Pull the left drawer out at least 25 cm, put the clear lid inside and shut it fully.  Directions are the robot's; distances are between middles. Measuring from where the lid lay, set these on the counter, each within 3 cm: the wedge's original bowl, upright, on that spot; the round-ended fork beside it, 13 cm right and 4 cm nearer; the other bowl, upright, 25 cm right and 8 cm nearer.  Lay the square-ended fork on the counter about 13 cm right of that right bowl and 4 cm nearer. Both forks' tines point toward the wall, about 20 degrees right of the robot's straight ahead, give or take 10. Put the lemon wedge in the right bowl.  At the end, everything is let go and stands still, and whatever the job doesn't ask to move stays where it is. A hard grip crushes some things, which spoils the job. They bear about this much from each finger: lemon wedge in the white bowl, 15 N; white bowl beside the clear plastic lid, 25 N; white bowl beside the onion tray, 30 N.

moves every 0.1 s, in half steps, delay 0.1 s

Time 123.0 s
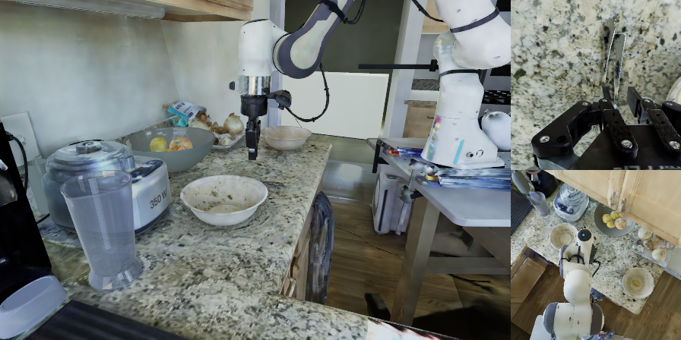C522 R498580460499600498488498401028e594444480

R480522497505502497500
R484508507505504497500
R488502509505504497500
R490500508505502497500
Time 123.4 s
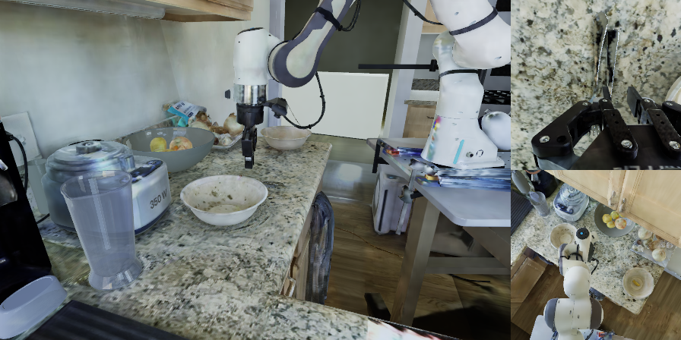C522 R496581459499600498488498401028e591447479

R494502509505502497500
R494502507
R497504505
hold
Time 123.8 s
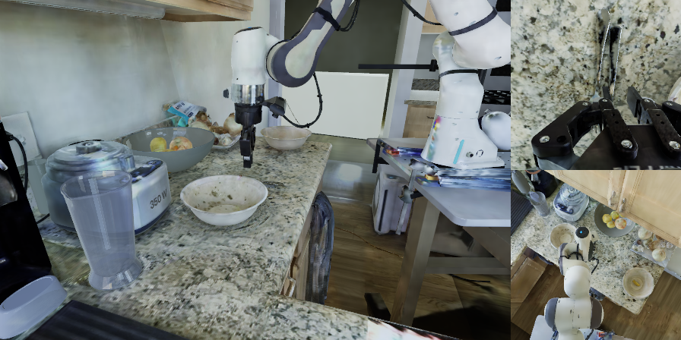C522 R495581460500600500487500401028e591448479

hold
hold
hold
R502498499
